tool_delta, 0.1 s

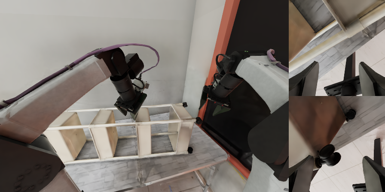R 303 254 400, -5 89 45, 86 27 -43, 61. L -70 235 349, 14 88 45, 85 13 -52, 49. Camera 557, -1 39 92, 100 3 0

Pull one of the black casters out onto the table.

R529466520512500544499 L523526506498507541501
